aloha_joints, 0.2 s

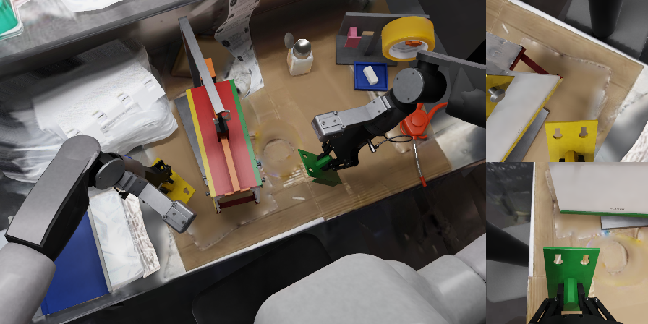R joints -71 93 50 -117 44 23 54, 288 -210 118, -1 57 -82, 97 -19 -14, 17. L joints -98 40 118 -90 -7 -24 -55, 413 104 96, -6 -29 -95, -39 89 -25, 17. Camera 135 75 1077, 24 -13 -96, -49 -87 0
[-1.704, 0.697, 2.064, -1.570, -0.129, -0.419, -0.961, 0.24, -1.238, 1.625, 0.873, -2.037, 0.761, 0.398, 0.934, 0.24]

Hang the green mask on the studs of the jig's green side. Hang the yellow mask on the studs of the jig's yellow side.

[-1.683, 0.741, 2.050, -1.536, -0.250, -0.443, -0.970, 0.00, -1.271, 1.580, 0.850, -2.030, 0.834, 0.245, 0.880, 0.00]
